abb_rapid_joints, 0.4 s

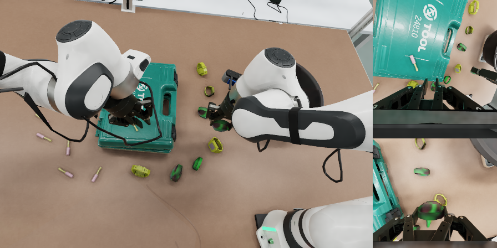R joints 7 -12 26 -155 13 145 41, 334 -282 134, -1 0 -100, -28 -96 0, 60. L joints -29 18 -29 -124 -30 161 -37, 316 -26 175, -2 -50 -87, 20 -85 48, 23. Camera -1 -2 851, 42 -20 -89, -6 -98 20
T_ROB_R: MoveAbsJ [6.5,-11.9,26.4,-155.1,12.9,144.5,40.9], vmax, fine, tool0;
T_ROB_R: g_MoveTo 60.4;
T_ROB_L: MoveAbsJ [-29.5,17.7,-29.4,-124.1,-29.9,161.4,-37.5], vmax, fine, tool0;
T_ROB_L: g_MoveTo 23.2;

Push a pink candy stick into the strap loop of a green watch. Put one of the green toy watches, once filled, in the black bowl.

T_ROB_R: g_MoveTo 20.6;
T_ROB_L: MoveAbsJ [-46.6,22.0,-10.5,-113.3,-3.1,141.9,-77.8], vmax, fine, tool0;
T_ROB_L: g_MoveTo 23.4;
